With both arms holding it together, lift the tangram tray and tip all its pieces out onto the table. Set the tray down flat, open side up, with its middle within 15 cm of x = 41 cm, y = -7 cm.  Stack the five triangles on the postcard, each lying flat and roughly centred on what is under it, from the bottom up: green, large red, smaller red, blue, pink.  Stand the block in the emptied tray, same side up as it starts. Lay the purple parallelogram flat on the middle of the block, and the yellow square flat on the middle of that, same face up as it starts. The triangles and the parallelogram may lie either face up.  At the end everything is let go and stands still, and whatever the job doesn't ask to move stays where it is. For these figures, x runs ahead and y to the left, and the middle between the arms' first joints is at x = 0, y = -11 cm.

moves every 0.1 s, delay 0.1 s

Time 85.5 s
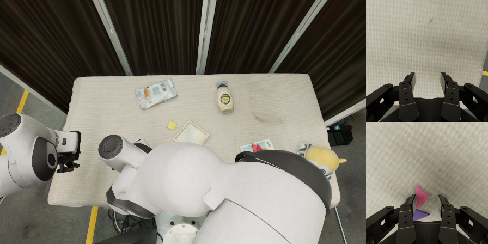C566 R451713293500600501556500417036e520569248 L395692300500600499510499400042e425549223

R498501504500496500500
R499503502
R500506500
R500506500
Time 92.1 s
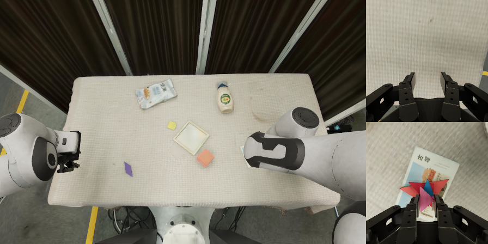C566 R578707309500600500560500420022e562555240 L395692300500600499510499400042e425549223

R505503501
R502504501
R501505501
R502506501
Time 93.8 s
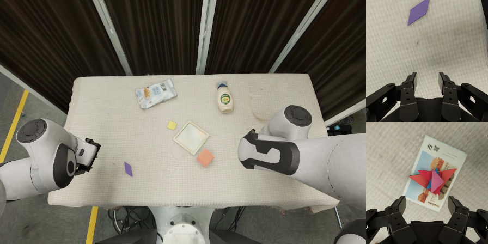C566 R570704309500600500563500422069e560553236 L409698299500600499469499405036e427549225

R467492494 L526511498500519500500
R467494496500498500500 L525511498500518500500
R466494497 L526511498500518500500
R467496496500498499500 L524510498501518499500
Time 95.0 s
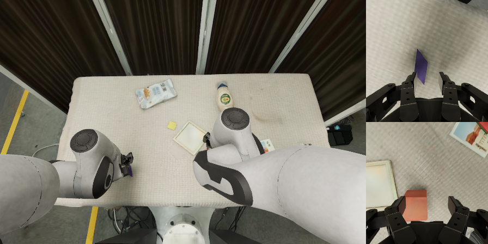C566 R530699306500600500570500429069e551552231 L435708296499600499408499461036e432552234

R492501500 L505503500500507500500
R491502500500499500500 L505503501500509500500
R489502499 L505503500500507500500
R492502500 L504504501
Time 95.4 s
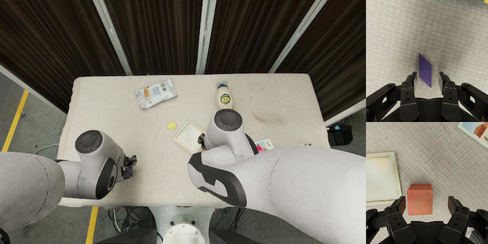C566 R526700305500600500572500431069e550552232 L438709295499600499403499476036e433552236

R495502501500499499500 L503503501
R494502500 L504504500
R494501500 L503503500
R496502500 L502502501
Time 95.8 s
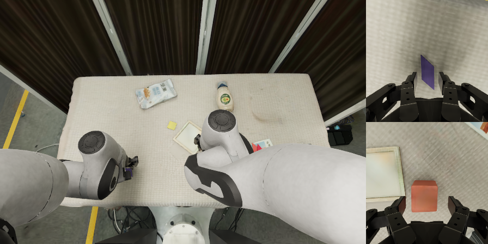C566 R522701305500600500573500432069e549553233 L439711295499600499402499478036e434553238

R497504500
R496505500
R498503501
hold
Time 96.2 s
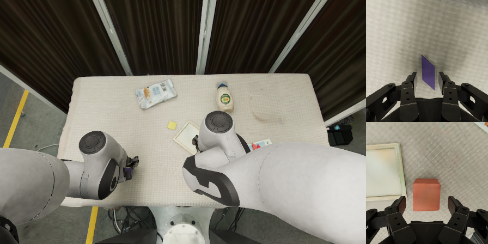C566 R521702304500600500573500432069e548553234 L439711295499600499403499478036e434553238

hold
hold
hold
hold
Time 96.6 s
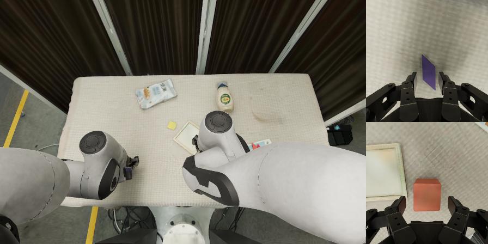C566 R520702305500600500573500431069e548553235 L439711296499600500403499478036e434553238

hold
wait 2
R500504499
R500509499
R500512499
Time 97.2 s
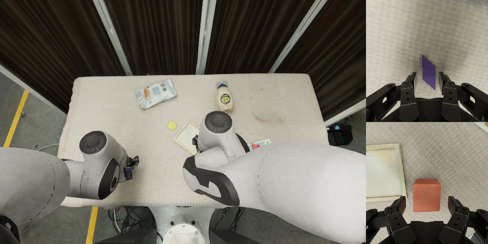C566 R521703304500600500573500431069e548554235 L439711296499600500403499478036e434553238

R500511500
R499507500
R499506500
R499506500
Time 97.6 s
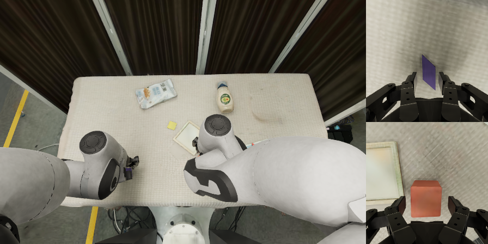C566 R521707304500600500573500431069e547555239 L439711296499600500403499478036e434553238

R500507501
R499507501
R499504500
hold
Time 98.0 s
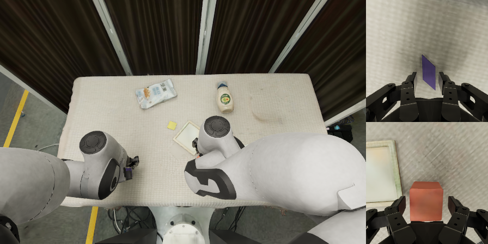C566 R521710304500600500573500431069e547556242 L439711296499600500403499478036e434553238

hold
hold
R500500500501501500460
R500499500500501500460
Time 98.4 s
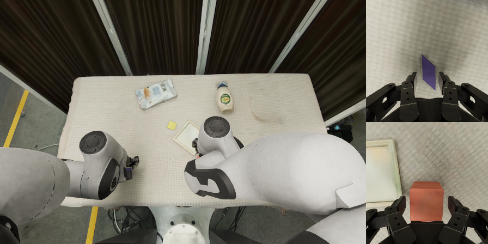C566 R521710304500600500573500431069e547556242 L439711296499600500403499478036e434553238

R500500499500500500460
R500499500500500500460
R500500500500500501460
R500500500500500501460
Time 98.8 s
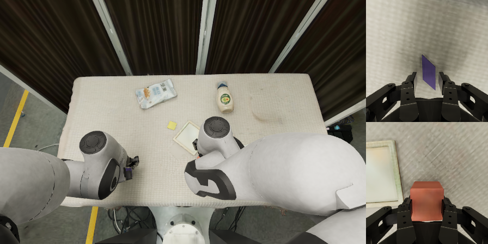C566 R521710304500600500572500431041e547556242 L439711296499600500403499478036e434553238

R498493503500500500460
R497485505500500500460
R493481513
R490484518
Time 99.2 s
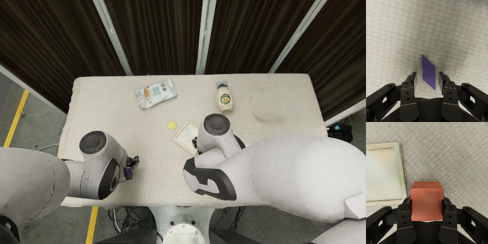C566 R520706306500600501572501431041e547556240 L439711296499600500403499478036e434553238

R486493526
R484497529
R485501529
R487502525
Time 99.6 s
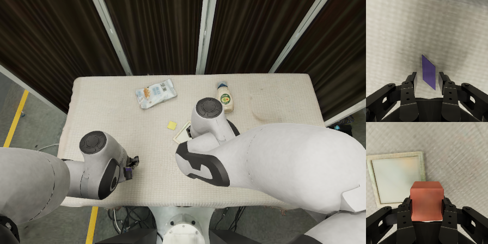C566 R514702317499600500572501431041e546557243 L439711296499600500403499478036e434553238

R490505521
R491506518
R495504511
R496504509
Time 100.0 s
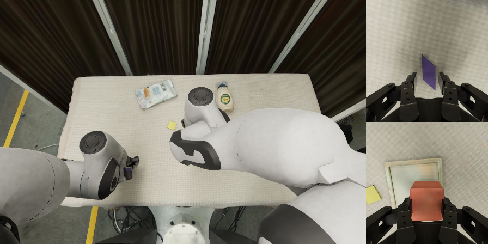C566 R510704324499600500572501431041e544560249 L439711296499600500403499478036e434553238

R496504509
R496505509
R497506507
R498505505
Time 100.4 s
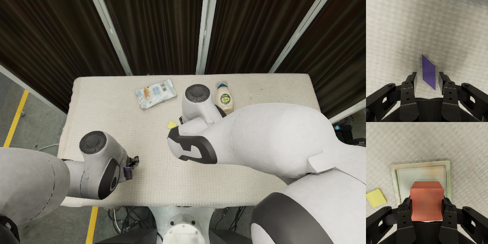C566 R508706328499600500572500431041e543563252 L439711296499600500403499478036e434553238

R498505506
R499504505
R499505503
R499506502
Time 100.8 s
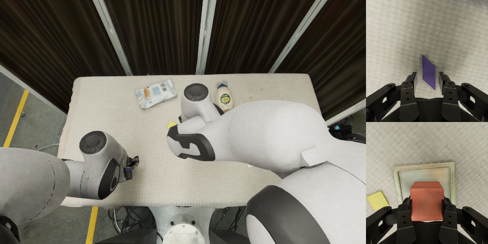C566 R507707330500600500572500431041e543564254 L439711296499600500403499478036e434553238

R499507503
R500504503
R500501502
hold
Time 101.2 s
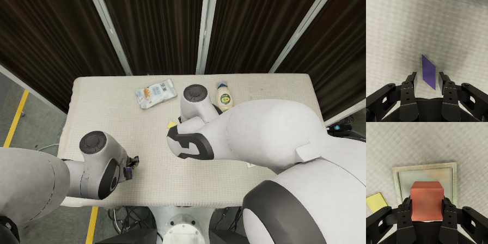C566 R507709330500600500572500431041e542565255 L439711296499600500403499478036e434553238

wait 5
L499503499500499500500
L498506499
L498507499500498500500
L499506500
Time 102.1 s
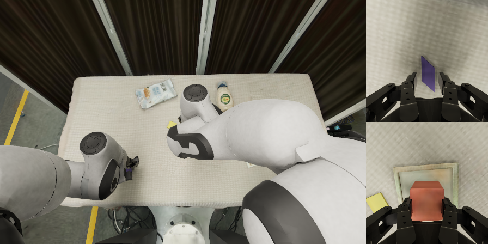C566 R507709330500600500572500431041e542565255 L439713295499600499403499476036e434554240

L500505500
L500505500
L500504500
hold
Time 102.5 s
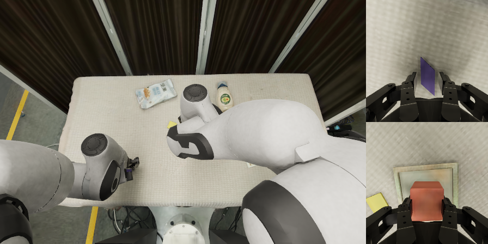C566 R507709330500600500572500431041e542565255 L439715295499600499403499476036e434555243

hold
hold
hold
R500500500500500500534 L500500500500500500464
R500500500500500500534 L500500500500500500464
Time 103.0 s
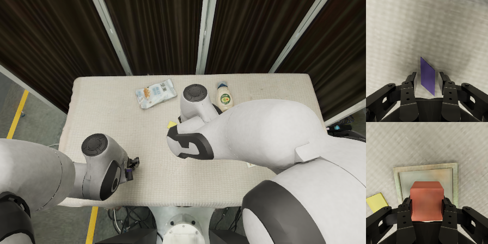C566 R507709330500600500572500431041e542565255 L439715295499600499403499476034e434555243

R500500500500500500534 L500500500500500500467
R500500500500500500527 L500500500500500500476
R500500500500500500518 L500500500500500500478
R500500500500500500509 L500500500500500500478
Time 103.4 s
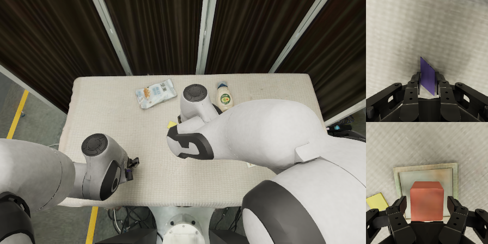C566 R507709330500600500572500431071e542565255 L439715295499600499403499475022e434555243

L500500500500500500478
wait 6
R501488500
R502475500
R506466498 L506492503
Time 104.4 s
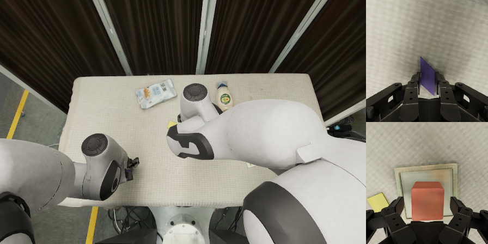C566 R507708331500600500572500431075e542565255 L439715295499600499403499476022e434555243

R509467495 L512483506500498500490
R516473495 L520479509500494500490
R520474495 L523483510500490500490
R526477495 L527489513500489500490
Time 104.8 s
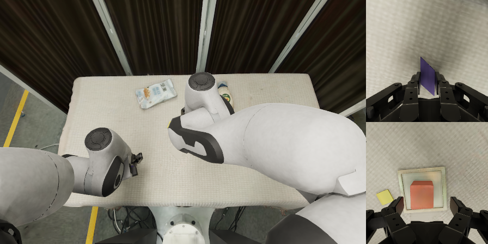C566 R512693330500600501572500431075e546558245 L445709298499600500405499469022e435553237

R529482494 L529489515499490500490
R532488494 L530489515499490500490
R533490494 L529490514499489500490
R533492494 L530492514500489500490
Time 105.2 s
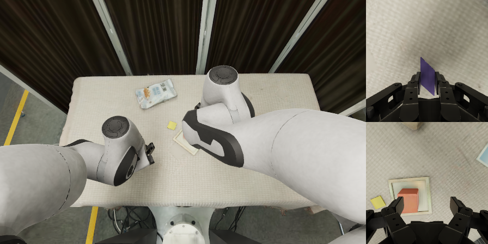C566 R525686329500600500572500431075e550554238 L457704305499600500411499454022e438553236

R533494494 L530493515500489500490
R534496495 L530494516500490500490
R534496495 L529494516499490500490
R530497495 L530495516499489501490
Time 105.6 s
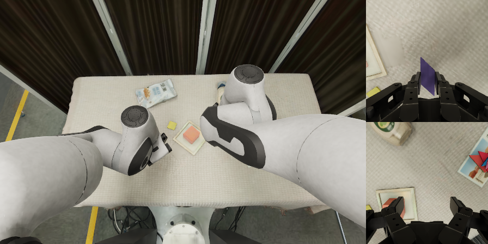C566 R539684328500600500572500431075e553552233 L469701311500600500420500440022e441554238

R526498494 L531495516499489501490
R521499495 L531496516500490500490
R520498496 L530496516500490500490
R518498497 L529498516500489500490
